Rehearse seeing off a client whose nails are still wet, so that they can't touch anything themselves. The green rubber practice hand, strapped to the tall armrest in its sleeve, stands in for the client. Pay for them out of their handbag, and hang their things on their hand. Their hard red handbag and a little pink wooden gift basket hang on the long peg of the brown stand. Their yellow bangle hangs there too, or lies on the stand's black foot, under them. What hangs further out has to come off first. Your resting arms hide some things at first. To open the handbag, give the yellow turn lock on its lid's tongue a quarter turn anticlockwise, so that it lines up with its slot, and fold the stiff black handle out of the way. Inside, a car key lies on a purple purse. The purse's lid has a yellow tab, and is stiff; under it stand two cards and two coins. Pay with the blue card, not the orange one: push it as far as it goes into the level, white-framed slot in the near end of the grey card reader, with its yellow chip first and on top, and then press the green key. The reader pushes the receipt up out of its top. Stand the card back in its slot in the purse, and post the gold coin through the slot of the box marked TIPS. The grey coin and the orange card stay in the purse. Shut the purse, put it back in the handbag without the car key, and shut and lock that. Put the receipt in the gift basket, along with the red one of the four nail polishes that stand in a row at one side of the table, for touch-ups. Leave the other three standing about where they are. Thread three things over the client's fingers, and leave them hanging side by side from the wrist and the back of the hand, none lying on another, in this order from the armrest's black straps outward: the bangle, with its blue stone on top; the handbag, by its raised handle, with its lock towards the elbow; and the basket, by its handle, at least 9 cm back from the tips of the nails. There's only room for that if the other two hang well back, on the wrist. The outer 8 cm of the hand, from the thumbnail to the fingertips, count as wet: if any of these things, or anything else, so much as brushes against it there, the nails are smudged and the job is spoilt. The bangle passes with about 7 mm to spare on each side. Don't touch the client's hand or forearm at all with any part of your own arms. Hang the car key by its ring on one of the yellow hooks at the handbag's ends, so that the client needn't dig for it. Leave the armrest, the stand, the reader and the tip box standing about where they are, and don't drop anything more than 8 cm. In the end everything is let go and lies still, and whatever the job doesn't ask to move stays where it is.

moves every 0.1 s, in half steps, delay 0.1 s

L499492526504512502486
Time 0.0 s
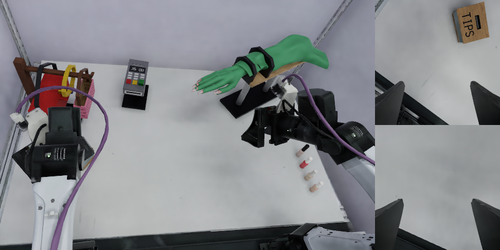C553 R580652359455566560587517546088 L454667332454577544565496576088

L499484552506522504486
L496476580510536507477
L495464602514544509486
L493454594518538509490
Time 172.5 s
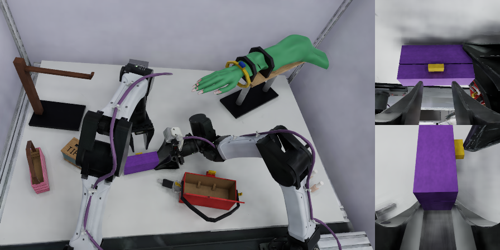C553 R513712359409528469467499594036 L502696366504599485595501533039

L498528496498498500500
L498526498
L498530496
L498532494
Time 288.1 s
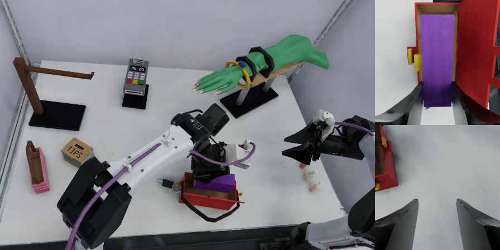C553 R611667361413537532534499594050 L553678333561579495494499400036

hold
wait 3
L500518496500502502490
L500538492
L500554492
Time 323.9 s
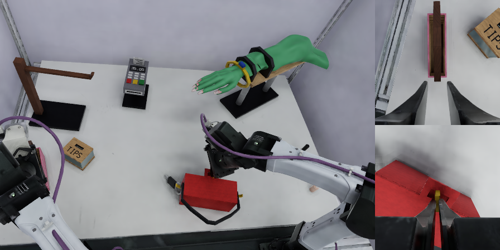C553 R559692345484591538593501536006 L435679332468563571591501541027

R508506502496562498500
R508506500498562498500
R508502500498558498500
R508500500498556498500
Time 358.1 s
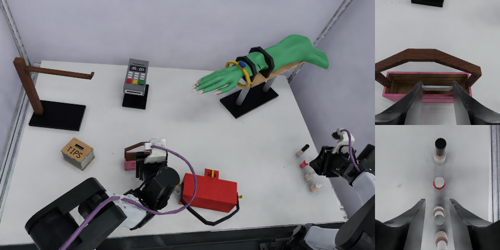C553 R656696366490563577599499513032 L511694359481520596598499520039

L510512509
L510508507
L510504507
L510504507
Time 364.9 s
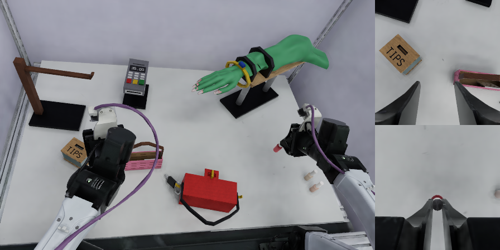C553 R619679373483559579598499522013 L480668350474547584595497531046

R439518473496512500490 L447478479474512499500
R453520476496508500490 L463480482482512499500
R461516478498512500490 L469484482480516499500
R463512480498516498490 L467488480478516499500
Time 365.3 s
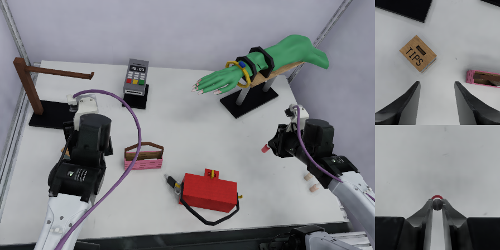C553 R606678371481558579597501523013 L470663348473553580595499532046

R445508477500514498490 L453478478476514497500
R457508480500510498490 L465480484484512497500
R465502486502514498490 L479486483484516497500
R464498492504516498490 L485492481484518497500
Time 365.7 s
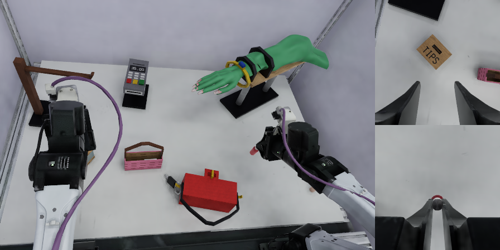C553 R596678367479558579597501525013 L461658347472558576594500534046

R443492489504514498490 L473486483484516495500
R456490492504510498490 L479488487488512497500
R462484496506514500490 L500498490492514498500
R464484494508518498490 L520506493494516498500
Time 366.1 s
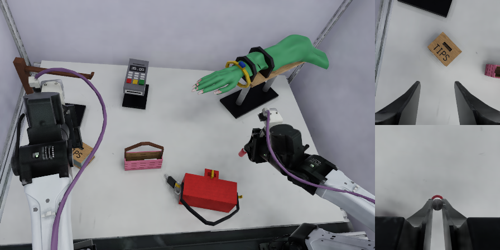C553 R585678365478557579597501526013 L454655346473563573594500534046

R445484489508516498490 L522508495496514498500
R457490490506512498490 L518504495498512498500
R466492494506516498490 L516504497498510498500
R466490494506518498490 L514502497498508498500
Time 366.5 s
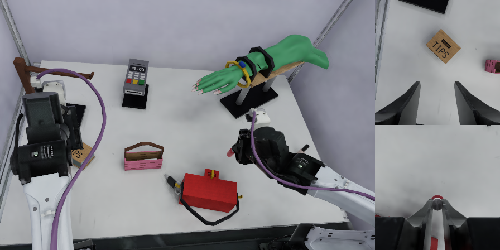C553 R574676362478555581597501525013 L456656345477564573595500530046

R445488487508516496490 L510500498
R459492488506512496490 L506500498
R465496490506514496490
R467496490506516496490
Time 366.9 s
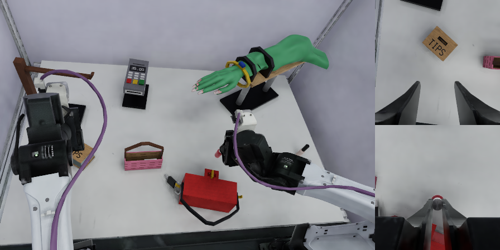C553 R563674359478554581597501525013 L457656345479565573596500527046

R447494485508514496490
R461498486508512496490
R465502488508514494490
R467500490508516494490
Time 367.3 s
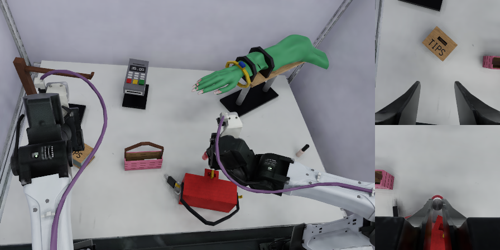C553 R552674355478553582597501525013 L457656344479565573596500527046

R447496487510514494490
R465498490508512494490
R470502491510512494490
R468502494510514494490
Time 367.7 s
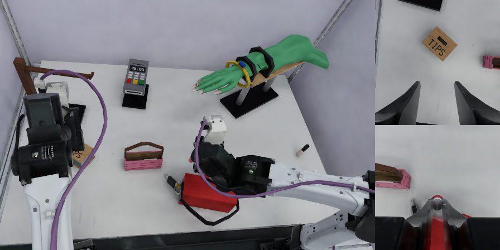C553 R541674351478552583597501525013 L457656344479565573596500527046

R447498491512514493490
R464502492510512494490
R466506494510512492490
R468504500512512491490
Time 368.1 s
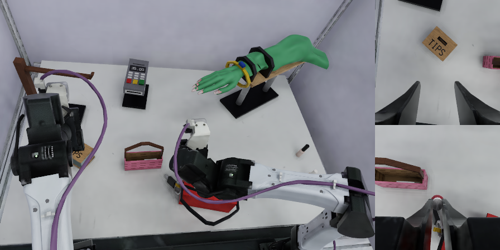C553 R531674348477550584597502525013 L457656344479565573596500527046

R446498501514512493490
R464502500512510491490
R466508504511510489490
R464506510511510489490
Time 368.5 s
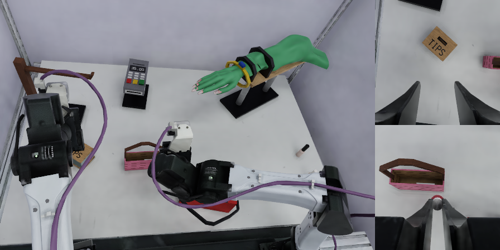C553 R519675346477548585597502525013 L457656344479565573596500527046

R445502515514510493490
R462506510512510491490
R473512511511510489490
R481510515511510487490
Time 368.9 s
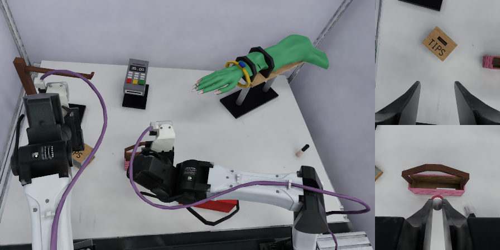C553 R508675346477546586597503525013 L457656344479565573596500527046

R477504521514510491490
R481508519514510491490
R491510516511508489490
R499506514511508487490
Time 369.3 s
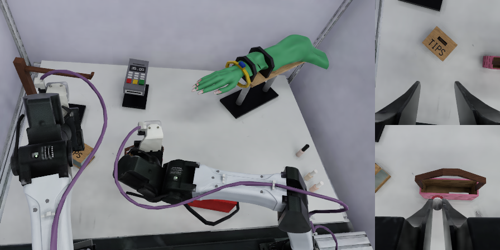C553 R501677348477544587597504524013 L457656344479565573596500527046

R507506518513508489490
R515508519517508489490
R517514521519508489490
R515522523522508491490
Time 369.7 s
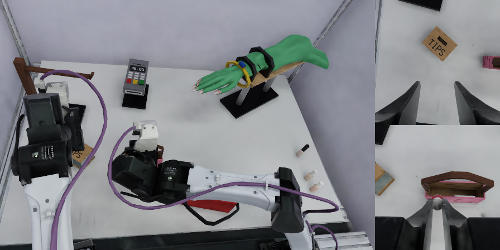C553 R499676349477542588597505523013 L457656344479565573596500527046

R517526523521508489490
R515522521520508491490
R517512519518508491490
R519510515514508491490
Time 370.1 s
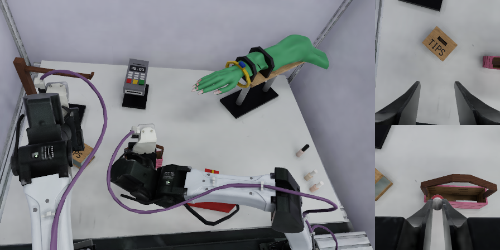C553 R498678350477537590597504524013 L457656344479565573596500527046

R521512513511508489490
R525514511509508488490
R525516511509508488490
R527518511507508486490
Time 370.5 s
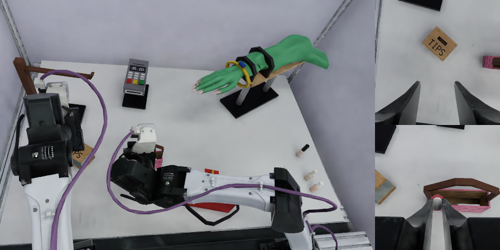C553 R497678351477535591597504523013 L457656344479565573596500527046

R522514509507508488490
R516506507506506492490
R510506506504504494490
R506508502
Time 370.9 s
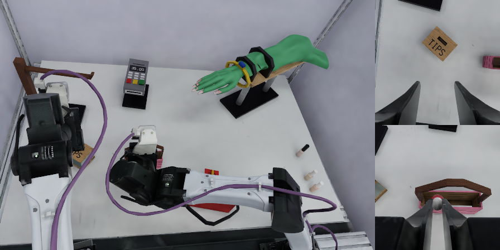C553 R500679352481533592598500521013 L457656344479565573596500527046

R502508500
R500506500
hold
hold
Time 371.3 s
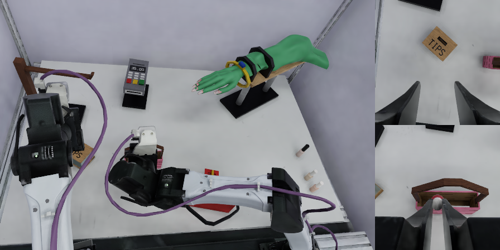C553 R501680352482532593598498520013 L457656344479565573596500527046

hold
R500508506496500500490
R500514510
R501518512494500498490
R499516512
R499514512494500500490
R497512514492500502490
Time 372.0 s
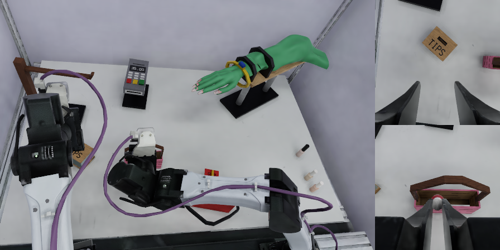C553 R501682352483533593598496520013 L457656344479565573596500527046

R497512518492500504490
R495510518492500504490
R493506512492500506490
R490502506492498506490
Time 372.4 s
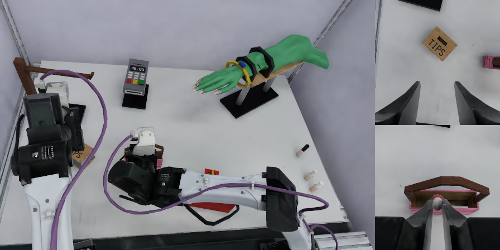C553 R502685354485534593598494518013 L457656344479565573596500527046

R490496502492498508490
R488492503494498508490
R488490505494498508490
R488490505494498508490
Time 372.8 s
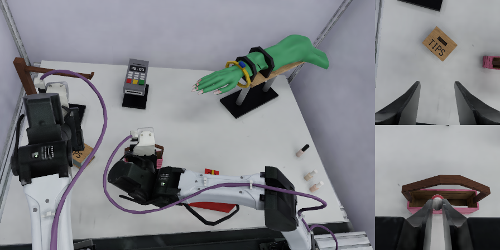C553 R502686354485535592598494518013 L457656344479565573596500527046

R490490504494498508490
R492490504496498508490
R496494502
R498494500
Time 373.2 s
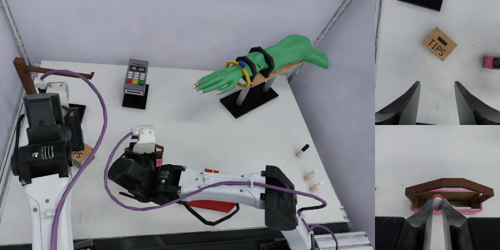C553 R501685355483537591598497519013 L457656344479565573596500527046

R498492498
R498492498
R498492498
R500492500
R500492500
R500492500
R500492500
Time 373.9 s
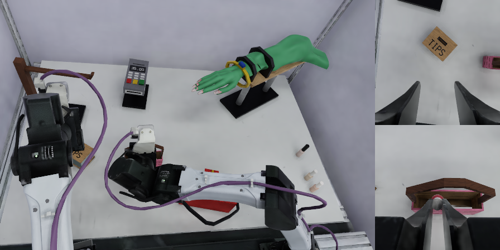C553 R500685355483537591598497520013 L457656344479565573596500527046

R500494500
R502494500
R502496500
R502496500
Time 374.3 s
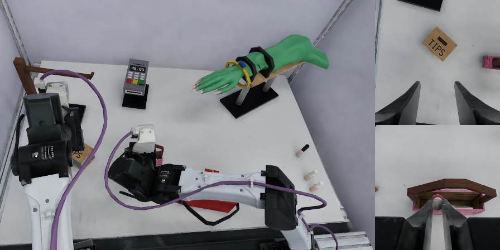C553 R500685355482537591598498520013 L457656344479565573596500527046

R504496502
R504496500
R504496500
R502496500
R504496500
R504496500
R504496500
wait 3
R502504500
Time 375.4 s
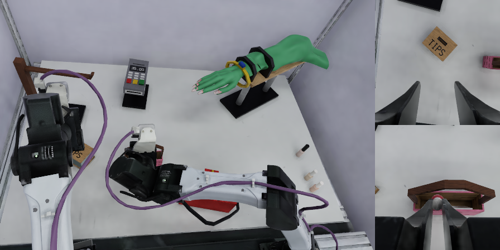C553 R500684355482537591598499520013 L457656344479565573596500527046

hold
hold
hold
hold
R500500502
R498500506
R498500506
R498500504
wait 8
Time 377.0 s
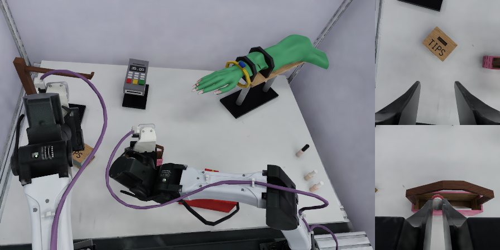C553 R501684355483537591598498520013 L457656344479565573596500527046

R496500498
R496500500
R496500500
R496512506492500498490
R496524510484500497490
R497538512480500495490
R498564510476500493490
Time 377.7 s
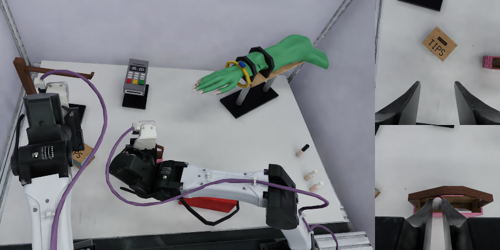C553 R500681358482538591598502519013 L457656344479565573596500527046

R502588502477498487490
R502594494479498487490
R500582490481498489490
R500566490484498493490
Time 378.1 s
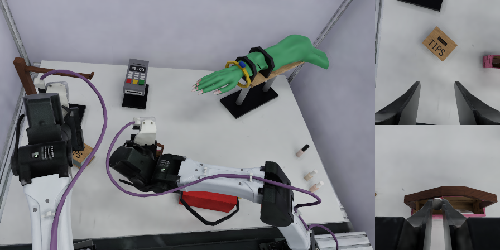C553 R500686359484542589598501518013 L457656344479565573596500527046

R500572490484496491490
R500578490484496491490
R499584488483494489490
R499588488481494489490
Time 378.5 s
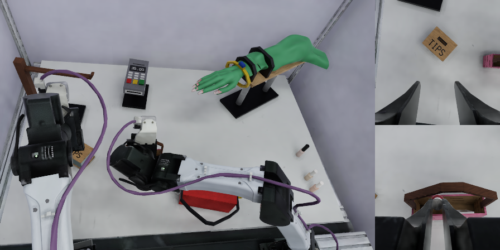C553 R500686360484543589599502517013 L457656344479565573596500527046

R499592486481494487490
R499592484481494487490
R499592482481494487490
R501590482483494485490
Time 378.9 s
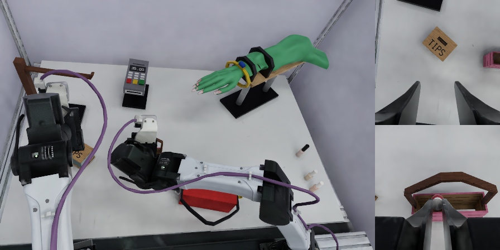C553 R500687361484544588599503517013 L457656344479565573596500527046

R505574484485496487490
R507556486490496491490
R507550488490498491490
R507548490492498490490
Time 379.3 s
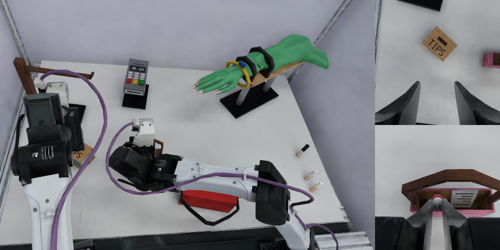C553 R499692359483548586598501519013 L457656344479565573596500527046

R508538492494500492490
R506524496496500494490
R504506498
hold
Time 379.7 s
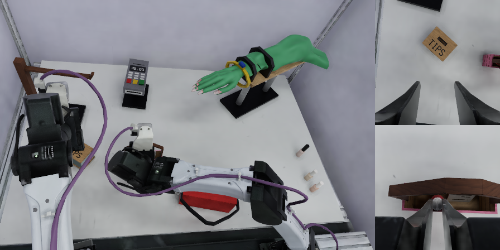C553 R500698358485551584598498519013 L457656344479565573596500527046

R500494500
R500494502
R498494502
R500494502
R498494500
R498494500
R498494500
R500494502
R498494502
R498494502502500502514
R498494500502500502512
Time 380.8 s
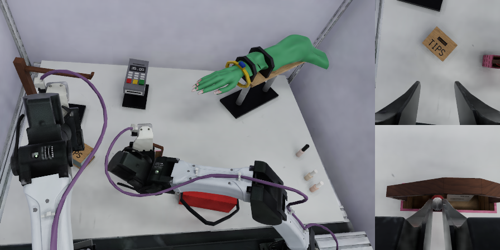C553 R501698358485551584598498519013 L457656344479565573596500527046

R498494500502500502511
R500496502
R500496502
R500496502
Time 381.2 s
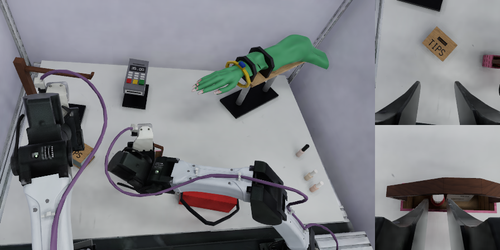C553 R500698358485551584598498519025 L457656344479565573596500527046

R503478480
R508462462
R519454445508494494500
R527446431513486487500
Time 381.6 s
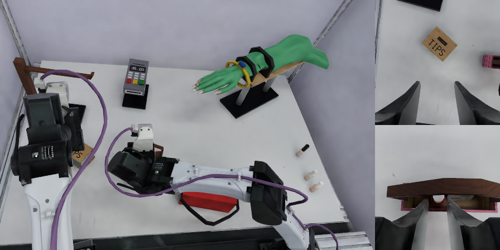C553 R501698357485551584598498519025 L457656344479565573596500527046

R538446422521478481500
R540446426527472479500
R543448432533470480500
R543448436535468482500
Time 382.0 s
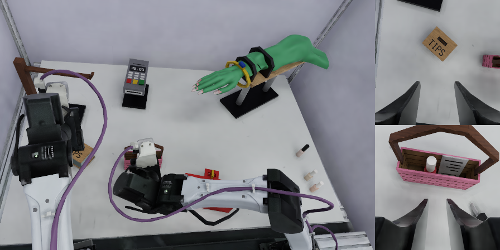C553 R508695343479547586593484532025 L457656344479565573596500527046

R543446434535468484500
R541444434535468486500
R526446451528476493500
R530450452526478493505
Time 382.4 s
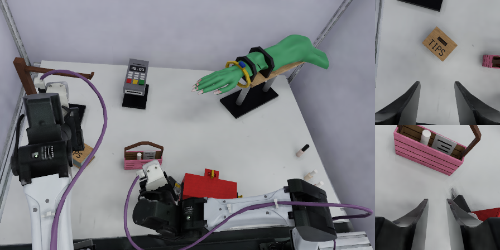C553 R517692333468538587584468545025 L457656344479565573596500527046

R538454450526478493505
R544464452524480491500
R547462444524476491500
R545458442524476493500
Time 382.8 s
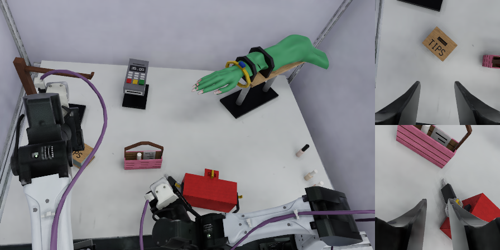C553 R523689325460532586575458551029 L457656344479565573596500527046

R549464446524478493500
R553466441524478491500
R553468439524478491500
R553472443521480489500
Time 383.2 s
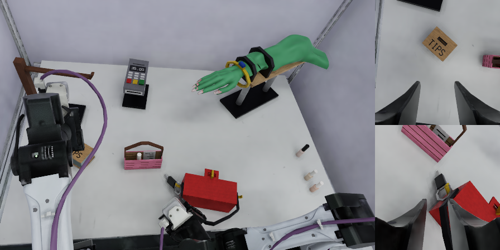C553 R532686316450527583565448556029 L457656344479565573596500527046

R555474441521478489500
R557476441521476487500
R554482449519478489500
R555484447521476485500
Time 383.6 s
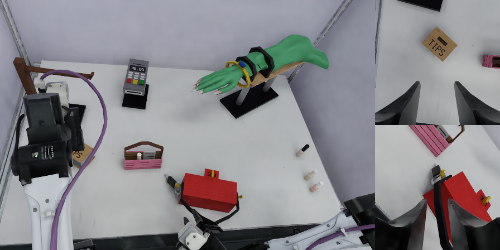C553 R539684308442523578555440559029 L457656344479565573596500527046

R557484447525472483500
R564490451527468479505
R566496459529466475505
R561504477529468473500
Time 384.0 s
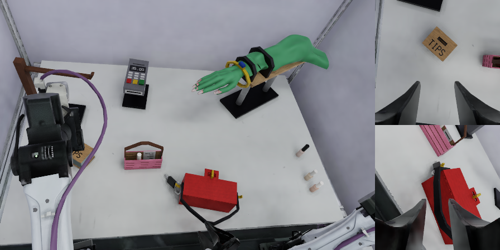C553 R549682298429520567538430561033 L457656344479565573596500527046

R558514491530468466500
R550526508530472464500
R541530512528474465500
R529534511522474467500
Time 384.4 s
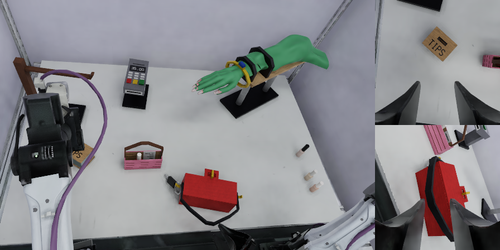C553 R558682299423520561523420556033 L457656344479565573596500527046

R518530503517478471500
R506528502513480475500
R498526504511484479500
R494530508509488482500
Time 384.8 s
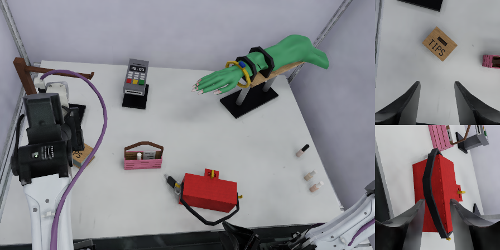C553 R560685300421524556511415551033 L457656344479565573596500527046

R490526508505488486500
R486518505502488492500
R484516503502488492500
R486512497500490496500
